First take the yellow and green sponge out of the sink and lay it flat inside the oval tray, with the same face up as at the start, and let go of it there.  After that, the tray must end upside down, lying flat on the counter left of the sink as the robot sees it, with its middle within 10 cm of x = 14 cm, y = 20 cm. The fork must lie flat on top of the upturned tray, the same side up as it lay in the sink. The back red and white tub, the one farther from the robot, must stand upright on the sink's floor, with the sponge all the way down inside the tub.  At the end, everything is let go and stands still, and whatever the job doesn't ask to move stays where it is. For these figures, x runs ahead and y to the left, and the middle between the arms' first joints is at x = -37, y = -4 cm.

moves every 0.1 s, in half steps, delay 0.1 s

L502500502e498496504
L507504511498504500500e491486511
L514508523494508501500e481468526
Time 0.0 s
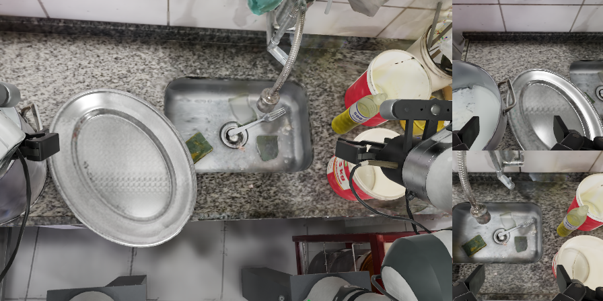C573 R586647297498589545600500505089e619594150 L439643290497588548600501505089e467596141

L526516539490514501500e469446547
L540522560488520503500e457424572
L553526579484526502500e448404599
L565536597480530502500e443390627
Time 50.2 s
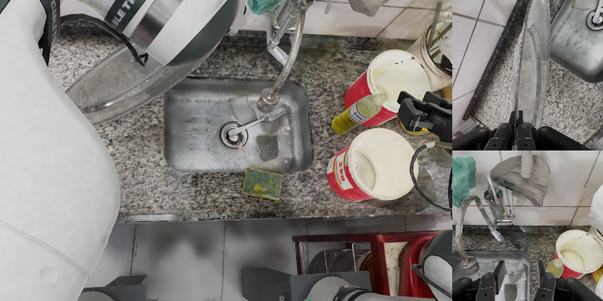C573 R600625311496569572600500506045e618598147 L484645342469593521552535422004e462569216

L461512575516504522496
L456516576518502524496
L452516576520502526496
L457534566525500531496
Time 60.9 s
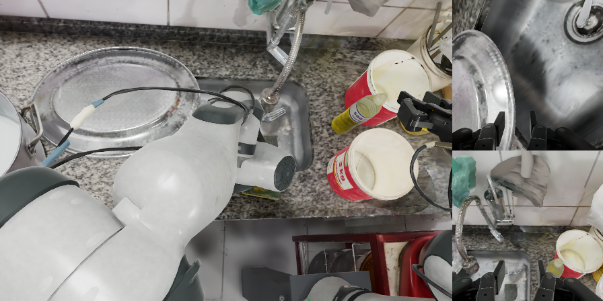C573 R599625311496569572600500506045e618598148 L514728318461583540555556438034e482583242

L548560521485524466500
L556556526487526467500
L570556529485528464500
L564546524489524469500
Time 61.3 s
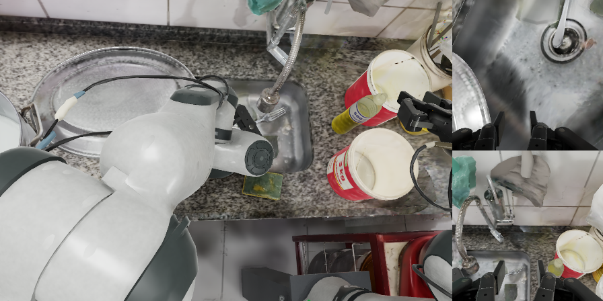C573 R599625311496569572600500506045e618598148 L521737321481591537559541430034e480587249

L567550531487524469500
L575552533487526465500
L570546529489524469500
L576548529487524467500
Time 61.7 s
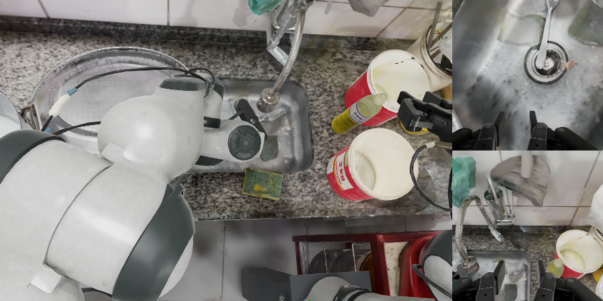C573 R599625311496569572600500506045e618598148 L529742326497594533558528423034e479592256

L585548530485526464500
L580540526487524467500
L583542532487522465500
L587546537487522465500
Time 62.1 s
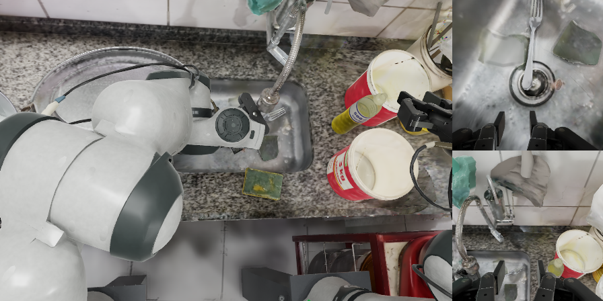C573 R599625311496569572600500506045e618598148 L538748330512596526554516417034e475601265

L577538532489520469500
L575544535493516471500
L569546537495514473500
L563542532496512478500
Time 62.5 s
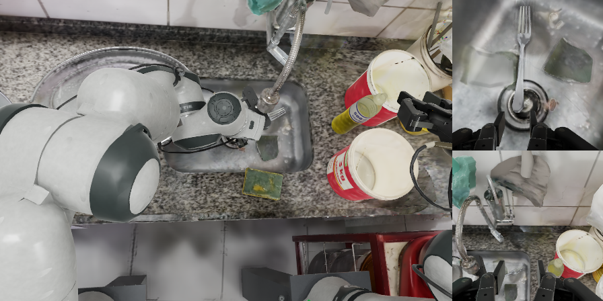C573 R599625311496569572600500506045e618598148 L546754335525595519550504413034e469611273

L560540528498512482500
L550536527499510486500
L542532524501508490500
L534526521501506492500
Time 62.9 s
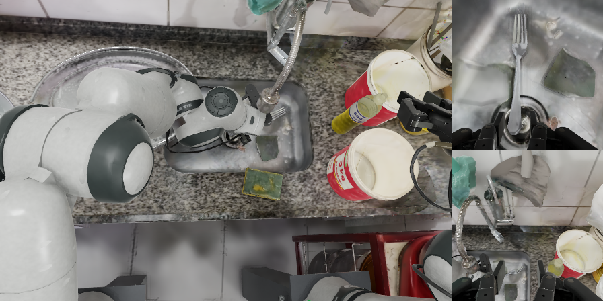C573 R599625311496569572600500506045e618598148 L552760338532594516547499412034e467621278

L528520519501506494500
L525514514502506496500
L523514514502506496500
L521514512502506498500
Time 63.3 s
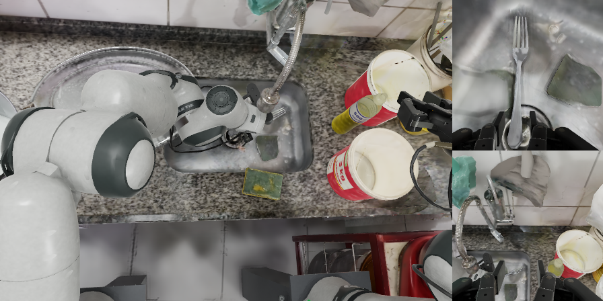C573 R599625311496569572600500506045e618598148 L554763340534593515547498412034e467627280

L521514512
L521514510
L519510508
L518506504
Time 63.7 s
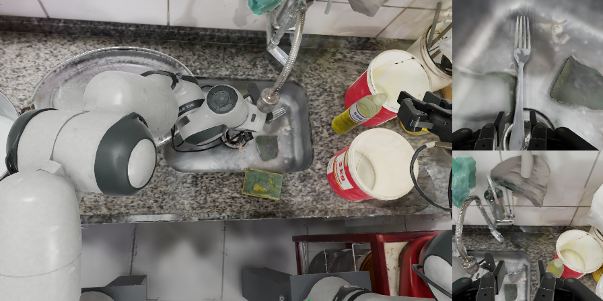C573 R599625311496569572600500506045e618598148 L555765341534593515547498412034e467629281

L516502504
L514500503
L514498503
L512498501
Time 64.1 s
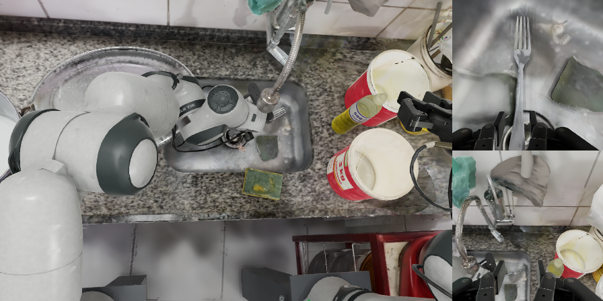C573 R599625311496569572600500506045e618598148 L556766342534593515547498412034e468630281

L512500501
L508500499
L504500500
hold
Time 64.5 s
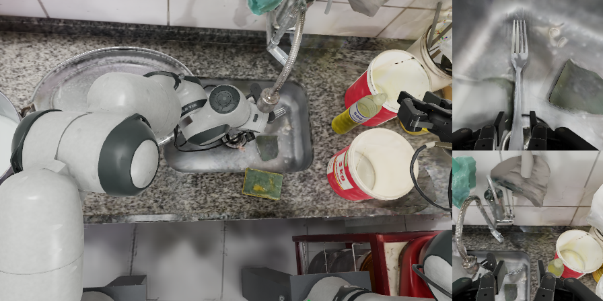C573 R599625311496569572600500506045e618598148 L557766342534593515545498411034e468630281

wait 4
L504508502
L508514505
L511518507
L512516505
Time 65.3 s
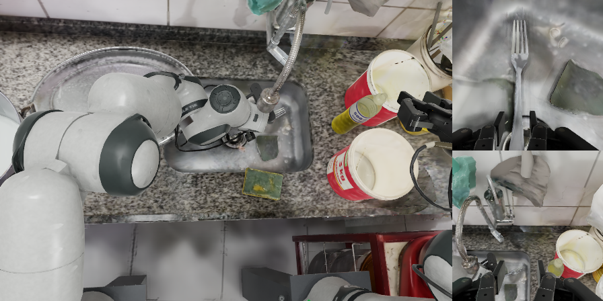C573 R599625311496569572600500506045e618598148 L558766342534593515545498411034e468631281

L514516505
L513516507
L513516507
L513516509
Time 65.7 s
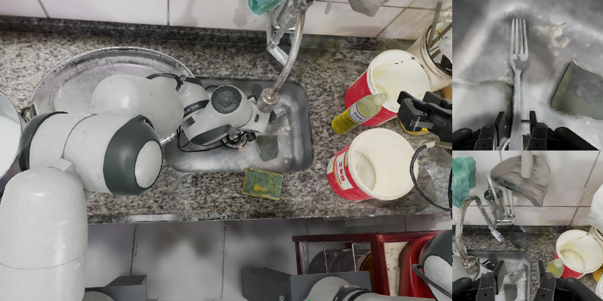C573 R599625311496569572600500506045e618598148 L559769343535593515545498411034e469634281

L511514507
L507510507
L504506504
L502506502
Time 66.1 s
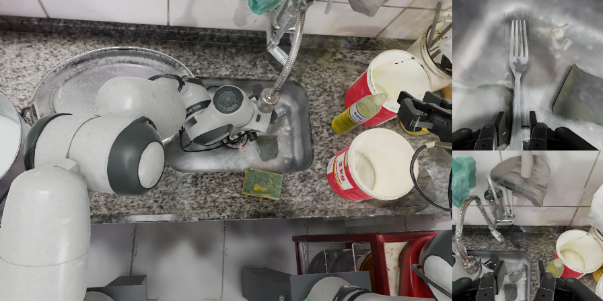C573 R599625311496569572600500506045e618598148 L560770343535593515545498411034e470636281

L502506502
L502506502
L500506500
L500506500
L498504500
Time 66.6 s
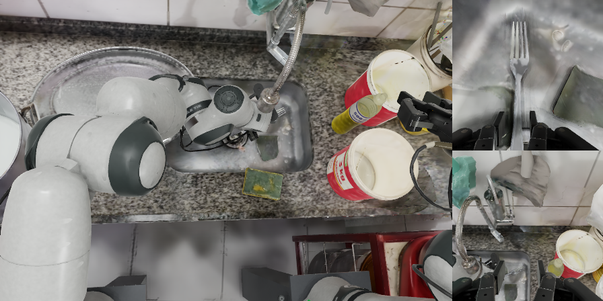C573 R599625311496569572600500506045e618598148 L561770344535592515545498411034e471636281

L498504498
L498504498
L498504498
L498504498
L498504498
L498504498498498500466
L496504498498498500466
L496506496498500500469
L499506492498500500479
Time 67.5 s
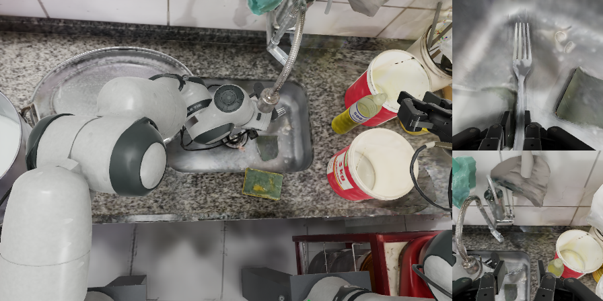C573 R599625311496569572600500506045e618598148 L561770345535592516545498411016e471636281

L501506490498500500489
L501506488498500500492
L501506488498500500492
L501506488498500500492
L501506490
L501506490
L501506490
L501506490
L501506490
L501506490
L501506490
L501506490
L501506490
L501506490
L501506490
L501506490
L501506490
L501506490
L501506490
L501506490
L501506490
L499500488
L499492488
L490476483
L482460476
L465440464498500504492
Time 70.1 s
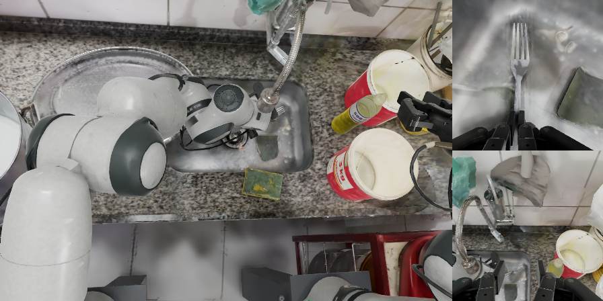C573 R599625311496569572600500506045e618598148 L560770345535592516545498411008e471635281

L448418455499498506492
L425400448503494510492
L407386447507490515492
L395386444510486521492
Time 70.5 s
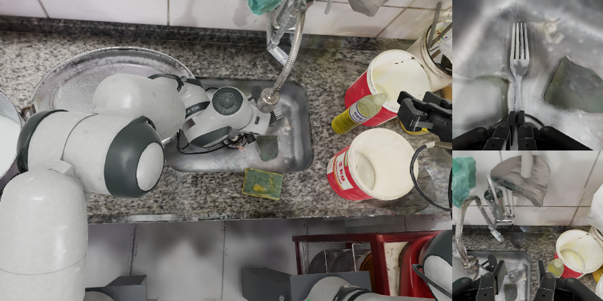C573 R599625311496569572600500506045e618598148 L556766339532594514545498411008e470628280

L395388442512484525492
L415400447512484521492
L421402448514484523492
L419406448516482526492
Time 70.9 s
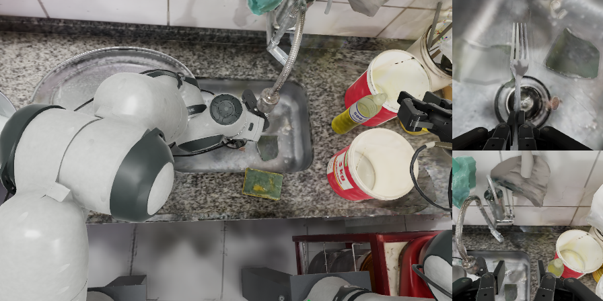C573 R599625311496569572600500506045e618598148 L544758333520596519549507413008e474611272

L428418455514484523492
L420410456512484523492e507394412
L408402455512484525492e489394408
L391386461510484523492
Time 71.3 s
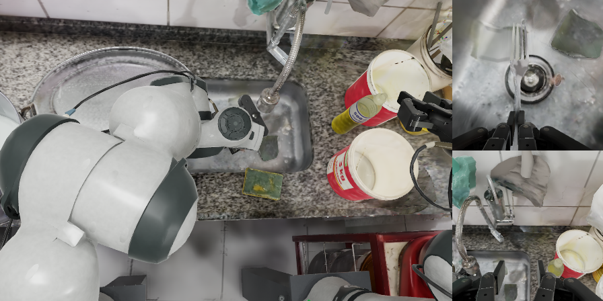C573 R599625311496569572600500506045e618598148 L535751328507597524553517417008e480600263

L383374464510486519492
L408394471507490511492
L406394473503494506492
L398394476500500502492
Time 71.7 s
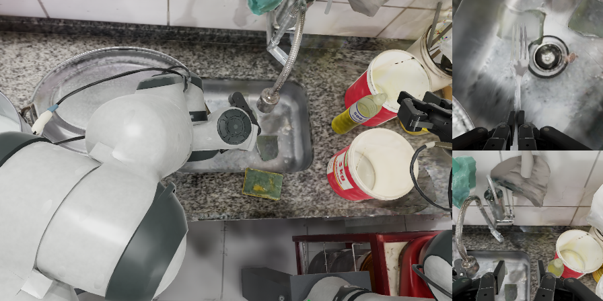C573 R599625311496569572600500506045e618598148 L523739327497596528555525420008e476589254

L391402483496508498492
L387410489494514495492
L400424490496516496492
L408440495495522491492
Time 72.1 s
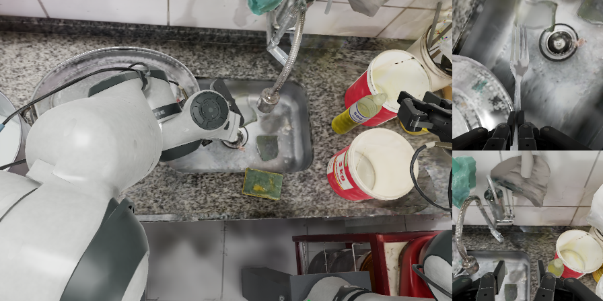C573 R599625311496569572600500506045e618598148 L510728328498597525553522418008e467582247

L414450500493528487492
L423458503495528487492
L414464512495530485492
L412466518495532485492
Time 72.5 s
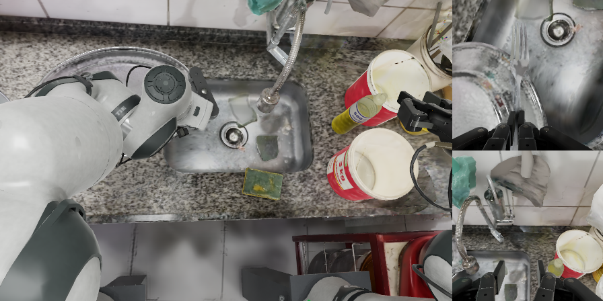C573 R599625311496569572600500506045e618598148 L498724330507598518545514411008e458579244

L418470516495530487492
L414476518491532489492
L415480522489534487492
L427482527489532487492
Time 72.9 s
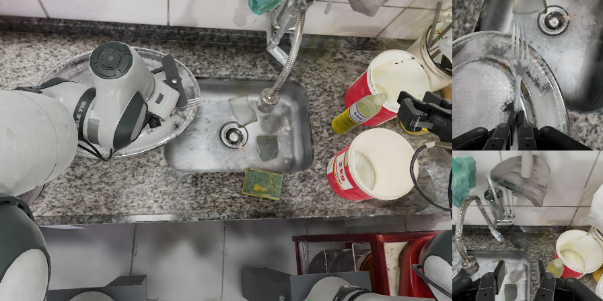C573 R599625311496569572600500506045e618598148 L485720333516598513532507406008e448579243

L424482535489532485492e437520512
L424482537488532483492e436526518
L430482535487530485492
L426482539487532485492
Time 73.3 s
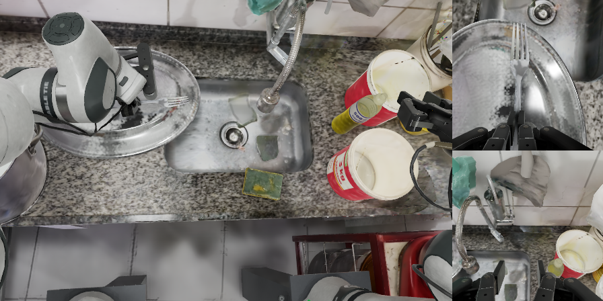C573 R599625311496569572600500506045e618598148 L473719337525597504517500401008e438581244

L420484540488532483492
L426486537487528485492
L426500535489526485492
L431510531489524489492
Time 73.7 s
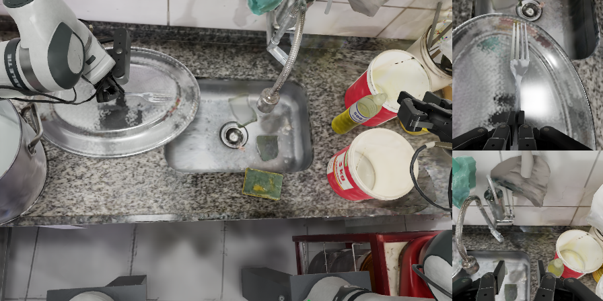C573 R599625311496569572600500506045e618598148 L463718342532594494502492400008e430587248

L439516526491522491492
L450522523492518495492
L458524518494514499492
L465522513496510502492
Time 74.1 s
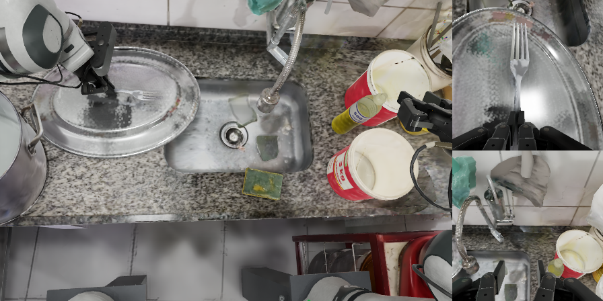C573 R599625311496569572600500506045e618598148 L457721345538591486493488401008e423594253

L469516511496508504492
L471510509497508506492
L473506507497506508492
L473506505499506508492
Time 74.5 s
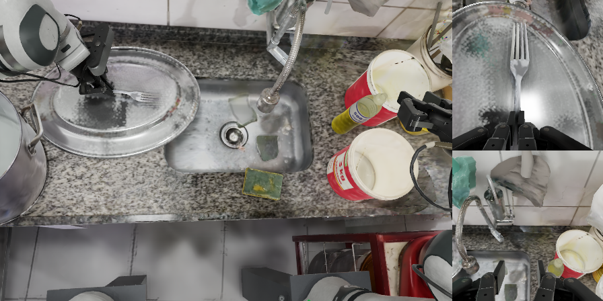C573 R599625311496569572600500506045e618598148 L456726346540590484490487401008e421599256

L474506503499504510492
L474506501499504510492
L474500503499504510492
L474498501499502508492
